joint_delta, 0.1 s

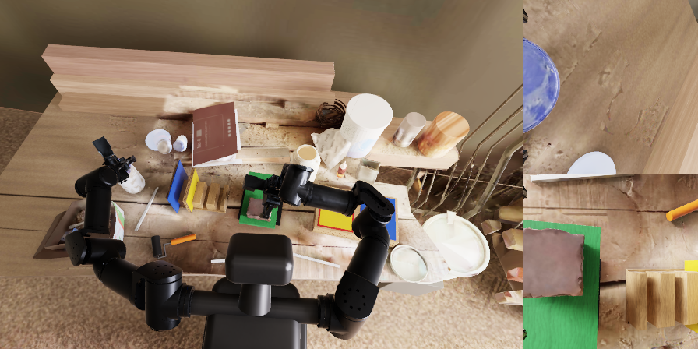R joints -74 -28 75 -113 -47 80 32, 403 4 177, 2 35 -94, 100 -6 0, 107. L joints -37 57 -16 -63 86 51 41, 544 631 157, 50 41 -77, 63 -78 0, 106. Camera -81 -14 1292, 49 2 -87, 7 -100 1

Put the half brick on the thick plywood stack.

R502502501502500500499500 L499500499500499500500501
